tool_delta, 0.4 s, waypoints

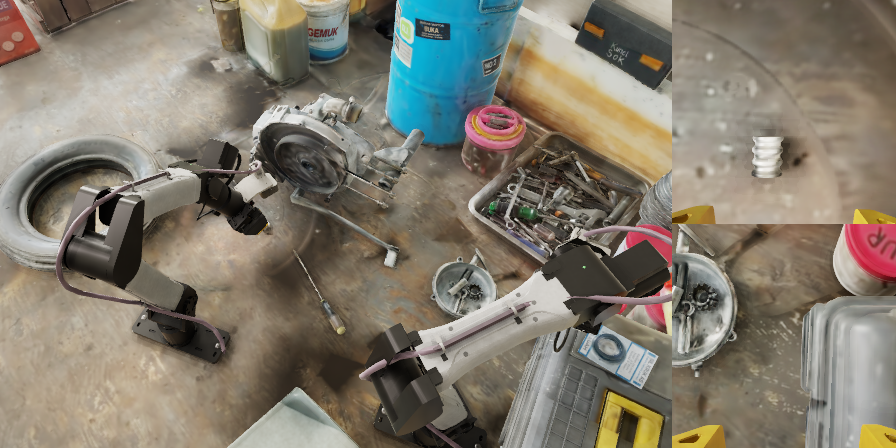R 354 719 382, 21 85 47, 90 2 -44, 46. L -183 906 692, 41 87 29, 58 0 -81, 47. Camera 983, 0 80 59, 100 0 0

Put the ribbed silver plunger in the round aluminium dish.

R500500500500500500501 L487486519496503506499
